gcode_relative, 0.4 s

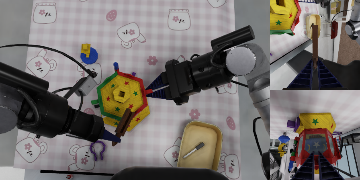R 340 -17 113, -17 75 -64, -97 -22 0, 11. L 202 62 236, -17 -75 -64, -13 -63 77, 13. Camera 162 15 968, 21 1 -98, 3 -100 0

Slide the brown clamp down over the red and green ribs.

T1 G91 G1 X0.0 Y0.0 Z0.0 A0.0 B0.0 C0.0 S0.0
T2 G91 G1 X3.3 Y-3.8 Z0.2 A-1.9 B11.6 C11.1 S0.0
